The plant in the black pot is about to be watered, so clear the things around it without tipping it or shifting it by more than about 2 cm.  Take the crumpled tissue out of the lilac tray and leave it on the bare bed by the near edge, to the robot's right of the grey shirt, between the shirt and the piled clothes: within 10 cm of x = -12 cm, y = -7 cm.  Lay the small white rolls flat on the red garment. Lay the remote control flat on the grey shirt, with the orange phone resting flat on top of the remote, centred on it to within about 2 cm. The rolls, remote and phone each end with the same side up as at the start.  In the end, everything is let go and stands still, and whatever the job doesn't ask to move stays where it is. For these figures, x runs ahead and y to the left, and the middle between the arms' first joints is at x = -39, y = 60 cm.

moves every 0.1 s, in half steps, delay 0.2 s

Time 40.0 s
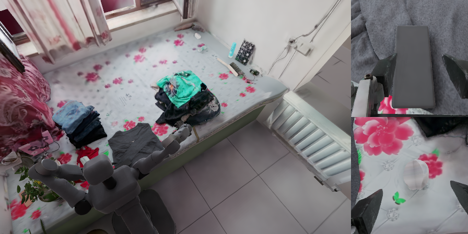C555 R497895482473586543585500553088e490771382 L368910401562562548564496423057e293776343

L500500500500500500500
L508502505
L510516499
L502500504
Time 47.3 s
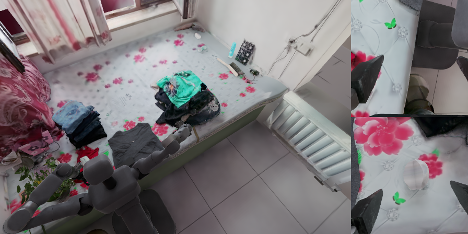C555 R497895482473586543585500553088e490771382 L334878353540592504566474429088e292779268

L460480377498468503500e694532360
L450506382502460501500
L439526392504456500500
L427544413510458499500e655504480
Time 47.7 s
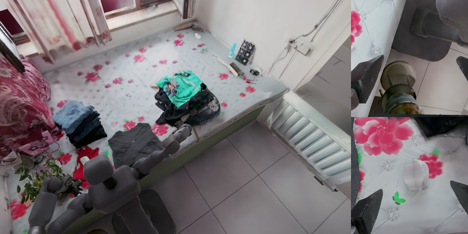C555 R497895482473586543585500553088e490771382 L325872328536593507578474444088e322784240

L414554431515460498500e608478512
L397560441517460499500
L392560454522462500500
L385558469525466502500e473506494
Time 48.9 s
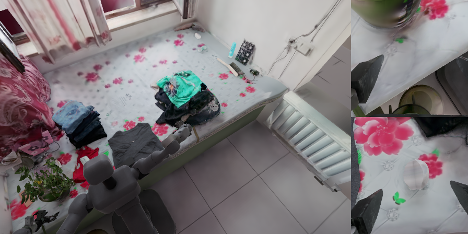C555 R497895482473586543585500553088e490771382 L258901303501577563600495504088e332800227

L363528498521470504500
L360526500519472500500
L362528500518474497500e408540522
L359526502514474497500e403536533
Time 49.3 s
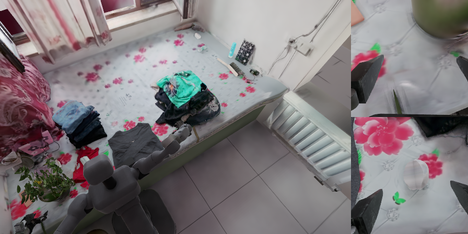C555 R497895482473586543585500553088e490771382 L231907304484566574597496524088e318810227

L361530501509476494500
L362520519506474494500
L364514531502470494500
L380502558492466495500
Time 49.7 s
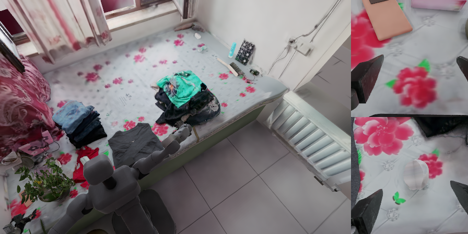C555 R497895482473586543585500553088e490771382 L203913306473559576591489540088e300819233

L391492582484464495500
L420486606481468497500e445518545
L444492616476470497500e439526554
L472514592482482495500
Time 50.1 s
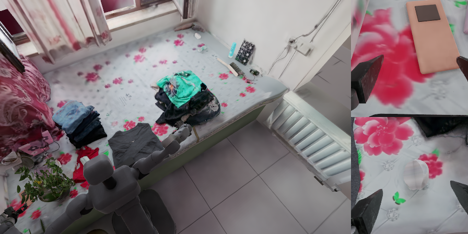C555 R497895482473586543585500553088e490771382 L179914317458567561577491564088e287826241

L484526573491492499500
L489522524496494500500
L497506508
L498498496
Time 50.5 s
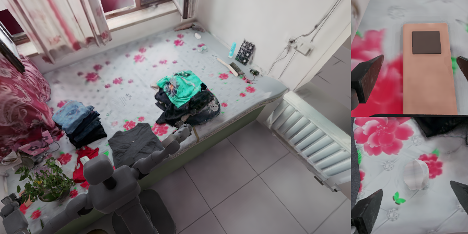C555 R497895482473586543585500553088e490771382 L173918333452574547568498573088e278831249

hold
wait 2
L503502499
L506508502
L510514504
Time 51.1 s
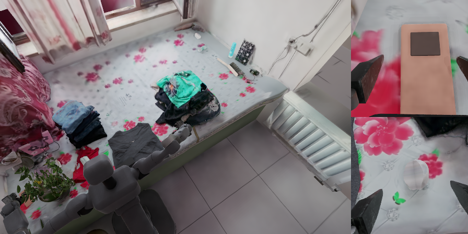C555 R497895482473586543585500553088e490771382 L172918333452574547567497574088e278832250

L511512505498500499500
L511512505
L510514506500498500500
L512516508
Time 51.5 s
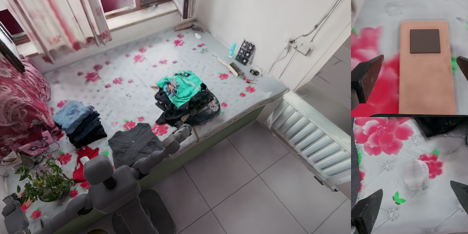C555 R497895482473586543585500553088e490771382 L173919333452574546567498574088e278832250

L511512505
L508512505
L505514503
L506516502
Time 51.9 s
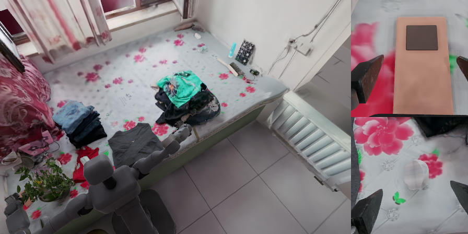C555 R497895482473586543585500553088e490771382 L174921334451574546566498575088e278832250

L505518503
L505518503
L503516502
L502514501
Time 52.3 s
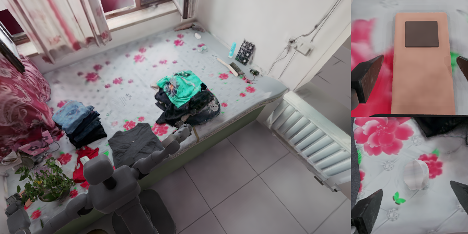C555 R497895482473586543585500553088e490771382 L175924334451574546566498575088e277832250

L500514500
L502514501
L500510500
L502508501
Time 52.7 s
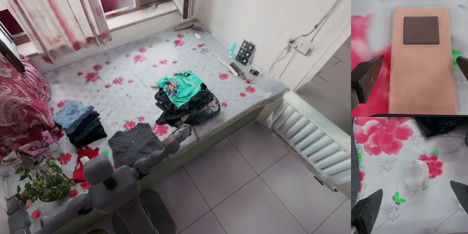C555 R497895482473586543585500553088e490771382 L175926334451574546566498575088e277832251

L502508501
L502508501
L502508501
L502508501
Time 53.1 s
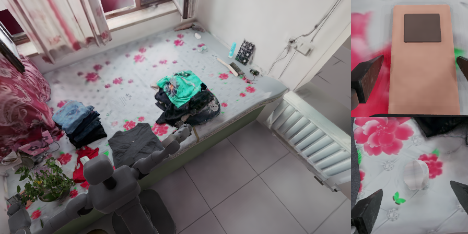C555 R497895482473586543585500553088e490771382 L175927334451574546566498575088e277832251

L502510501
L501510503
L502508501
L502510501
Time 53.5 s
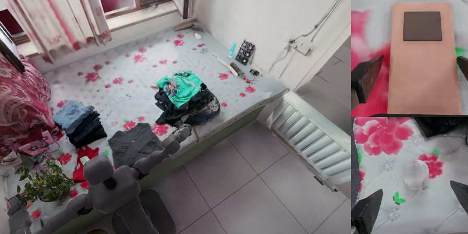C555 R497895482473586543585500553088e490771382 L175928334451574546566498575088e276833251

L504512500
L504508500
L506506499
L500500500500500500500
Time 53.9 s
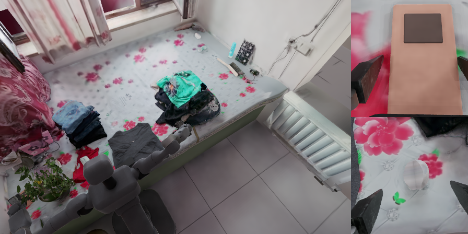C555 R497895482473586543585500553088e490771382 L174928334450574546566497575088e276833252

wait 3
L502500501
L505498503498500499500
L503498502498500499472
L504498505499500497472
L503500502500500500479
L502502501500500500485
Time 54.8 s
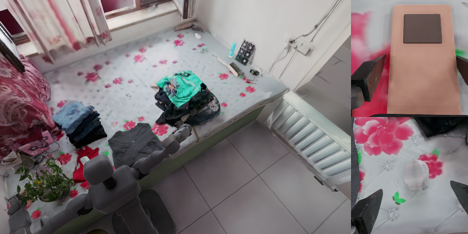C555 R497895482473586543585500553088e490771382 L175928334451574546566498575082e276833252

L502502501500500500485
L502502501500500500485
hold
hold
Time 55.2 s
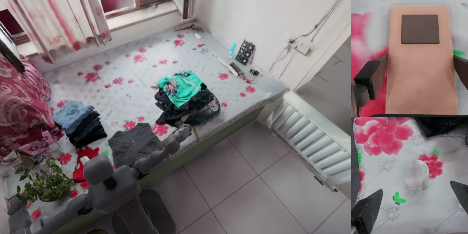C555 R497895482473586543585500553088e490771382 L175928334450574545566498575076e277832251

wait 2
L501480487499502497490
L501458472
L506438439501504498490
L516426420504508498490
L532432397502510497490
L546434392502510497490
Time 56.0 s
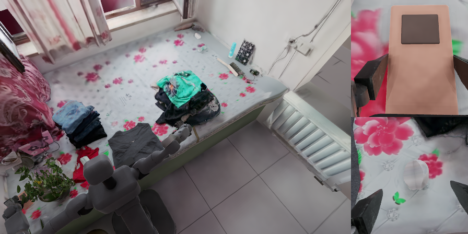C555 R497895482473586543585500553088e490771382 L178921326455576547568495573076e281828247

L566440400500512496490e569410466
L578442405499512494490e570398476
L591442421497512493490
L599442430497512493490
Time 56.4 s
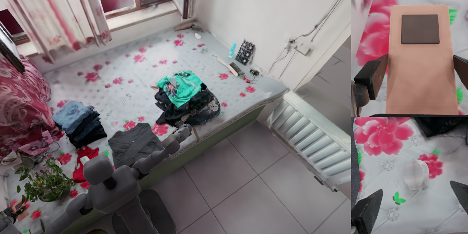C555 R497895482473586543585500553088e490771382 L187911307461577551573492568076e293817238

L611442445496514495490
L616444453494514494490e590416501
L622446469495514492490e589416509
L627450477494516491490
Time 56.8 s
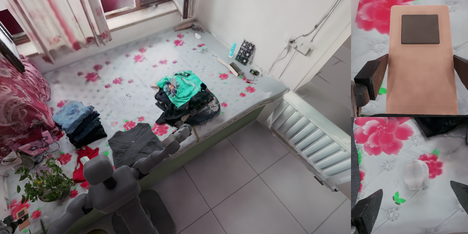C555 R497895482473586543585500553088e490771382 L210898291470580552579490561076e312799234

L630452490493518493490
L630454498494518491490
L632458513492522490490
L631462518492522490490e578442541
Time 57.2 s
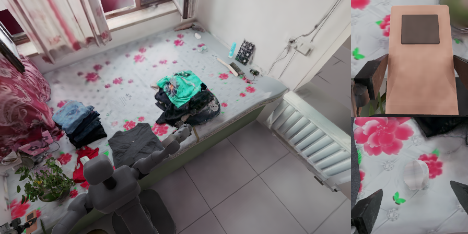C555 R497895482473586543585500553088e490771382 L236888286481584550584487553076e330785237

L633464530493524488490e574444547
L632468535491524487490
L630468545490526489490
L630468550490526489490
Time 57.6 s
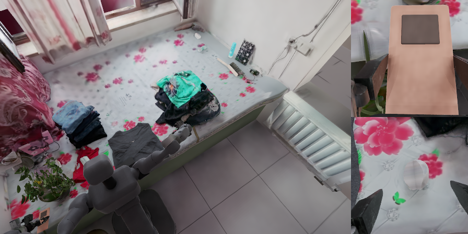C555 R497895482473586543585500553088e490771382 L262881289496588547590482540076e346774244

L625472556491528487490
L623472560491530487490
L618472568492530490490
L616472574494532491490
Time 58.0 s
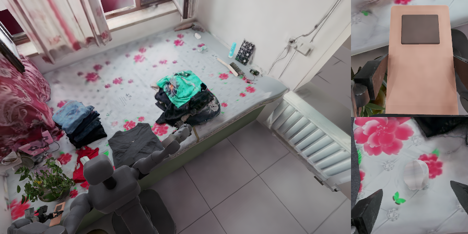C555 R497895482473586543585500553088e490771382 L288875299512590541594476524076e359769252

L612472581498534492490e531516492
L604474586503536492490e511526471
L593476600508540495490
L588482604508542495490
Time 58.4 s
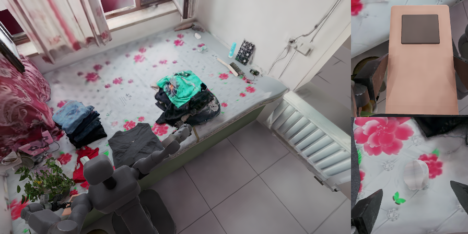C555 R497895482473586543585500553088e490771382 L311869315527590535595470505076e366768256

L575498610511540498490e407490486
L562510615514540497490e374480500
L555524618518540497490
L545538619517536499490
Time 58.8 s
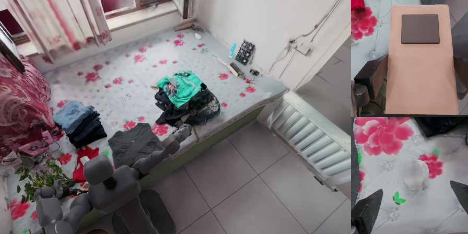C555 R497895482473586543585500553088e490771382 L326867338539586533592468477076e354767254

L548550614517532499490
L549556612519532500490
L559560604519530503490
L570562599519526503490
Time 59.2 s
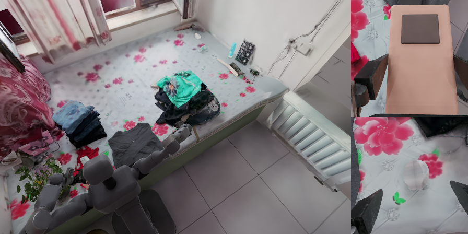C555 R497895482473586543585500553088e490771382 L335875363546581535584473452076e325761267

L583566589519524503490
L591568580519524503490e423514665
L601568572515522502490e443524675
L604566571513520501490
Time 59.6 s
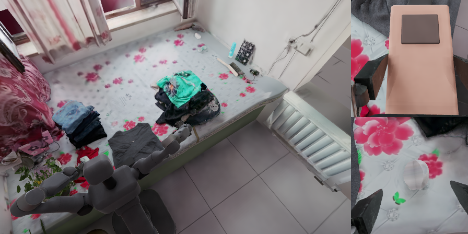C555 R497895482473586543585500553088e490771382 L348888384549578540575485436076e304760296

L601564576513518501490
L596566580511516502490
L584572573507514500490e475590650
L572574565507512500490e462608626
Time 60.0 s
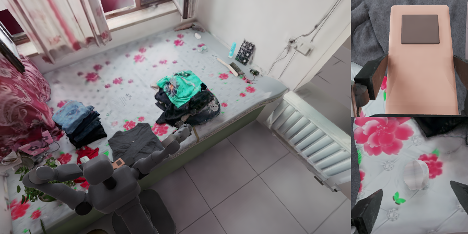C555 R497895482473586543585500553088e490771382 L367902399552575540567494426076e298767331

L547568545504506498490
L530560527
L511532516e477550528
L505508508e473530502
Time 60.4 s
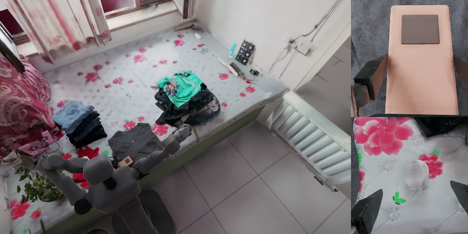C555 R497895482473586543585500553088e490771382 L378917408554574539562496422076e295783355

L504492509
L505494508
L502496508
L502494508
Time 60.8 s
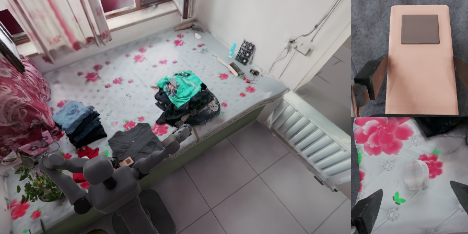C555 R497895482473586543585500553088e490771382 L379920409554575539562496422076e293788358

L501496506
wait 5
L499508502
L499516502503500499490
L497518501e461546499
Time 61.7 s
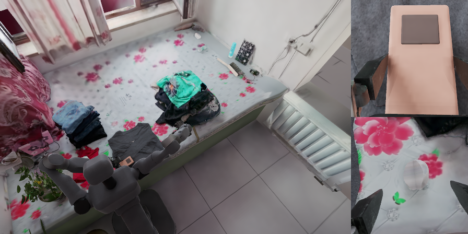C555 R497895482473586543585500553088e490771382 L379920410554574540562497421076e292789358

L498516496e452550490
L502506501498498499514
L503502499498500499513
L501502498500500500511
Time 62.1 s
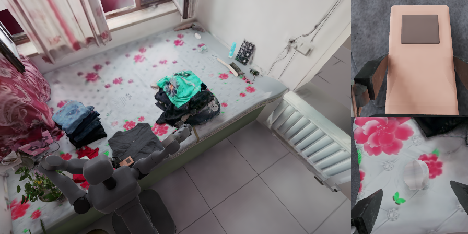C555 R497895482473586543585500553088e490771382 L379922410554574540562498421077e287795357

L498504496
L499504494
L500504493
L499504494
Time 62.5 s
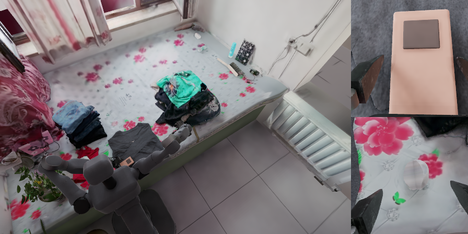C555 R497895482473586543585500553088e490771382 L379922411554573541562498421088e287796357

L499504494
L499502497
hold
hold
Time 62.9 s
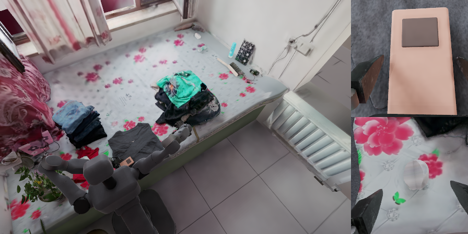C555 R497895482473586543585500553088e490771382 L379922410554573541562498421088e287795357

hold
L500474500
L498448499
L490416496e471460427
L480402490e467456403
L469392482
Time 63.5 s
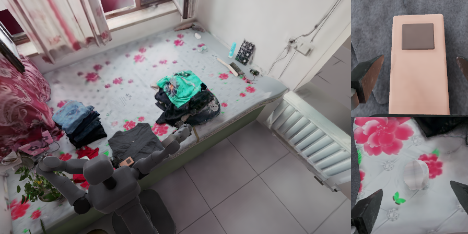C555 R497895482473586543585500553088e490771382 L378916410554574540562497421088e286791351

L460392474
L462412478
L470432483
L484464492
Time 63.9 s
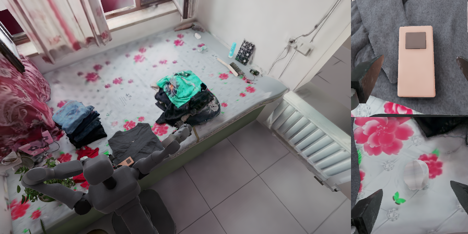C555 R497895482473586543585500553088e490771382 L371896405554574540562497421088e280782330

L493486500
hold
hold
hold
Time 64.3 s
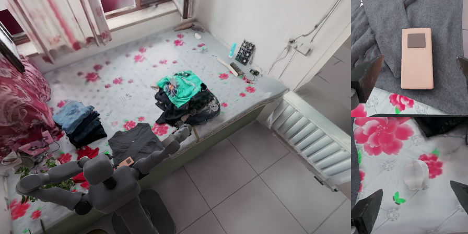C555 R497895482473586543585500553088e490771382 L369890404554574540562498421088e279779320

hold
hold
hold
hold
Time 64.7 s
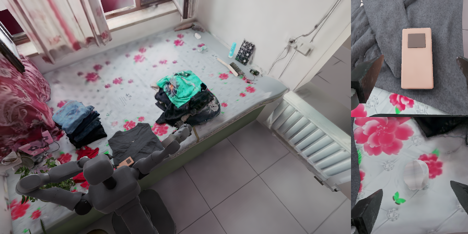C555 R497895482473586543585500553088e490771382 L368890404554574540562498421088e279779320

hold
hold
hold
hold
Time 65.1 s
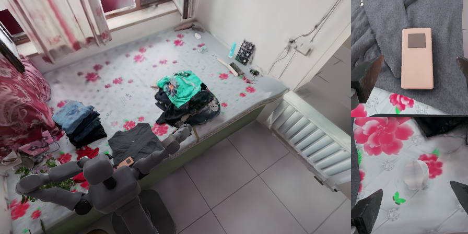C555 R497895482473586543585500553088e490771382 L368890404554574540562498421088e279779320

hold
hold
hold
hold
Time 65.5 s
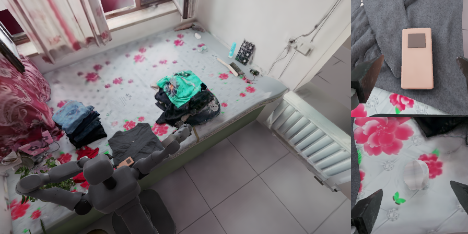C555 R497895482473586543585500553088e490771382 L368890404554574540562498421088e279779320

done
